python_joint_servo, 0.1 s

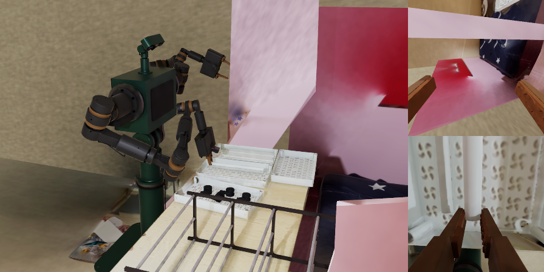R joints 154 -105 15 99 53 -112 -83, 332 -27 50, 21 7 -97, 6 -100 -6, 13. L joints 16 -42 73 152 51 63 34, 254 497 373, 94 1 -35, -35 2 -94, 72. Camera 897 -1678 814, -32 88 -34, 94 34 0
right.servo_j([2.696, -1.828, 0.263, 1.720, 0.922, -1.956, -1.451])
right.gripper.move(0.013)
left.servo_j([0.282, -0.739, 1.272, 2.658, 0.886, 1.101, 0.592])
left.gripper.move(0.072)

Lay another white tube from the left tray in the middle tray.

right.servo_j([2.640, -1.828, 0.266, 1.719, 0.869, -1.952, -1.483])
right.gripper.move(0.000)
left.gripper.move(0.071)
